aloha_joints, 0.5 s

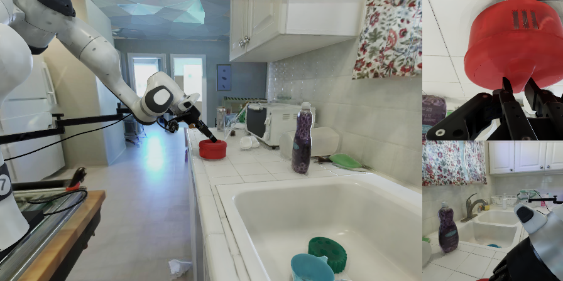R joints 102 56 -54 -119 33 176 37, 530 437 285, 66 -2 -75, 1 100 -2, 22. Camera 364 -405 498, 18 95 -25, 98 -19 -1
[1.776, 0.972, -0.951, -2.077, 0.578, 3.071, 0.649, 0.26]

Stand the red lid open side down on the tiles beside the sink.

[1.762, 0.976, -0.934, -2.089, 0.583, 3.114, 0.641, 0.00]
